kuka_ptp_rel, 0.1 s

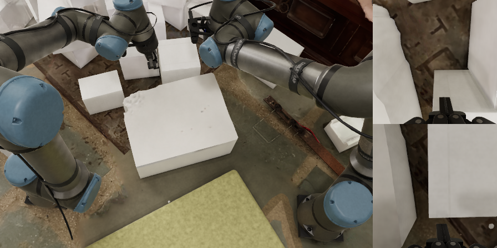R joints -40 -112 -92 -62 98 -54, 481 -19 159, -4 17 -98, 97 26 0, 0. L joints -104 -94 -115 -56 79 -120, 434 152 158, 4 -17 -98, 97 26 -1, 0. Camera -253 -13 1106, 44 3 -90, 11 -99 2

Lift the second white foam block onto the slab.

R: PTP_REL {A1 0.03, A2 -0.07, A3 -0.02, A4 0.10, A5 0.00, A6 0.03}
L: PTP_REL {A1 -0.05, A2 -0.07, A3 -0.09, A4 0.17, A5 0.01, A6 -0.05}
L: GRIP(0.0)
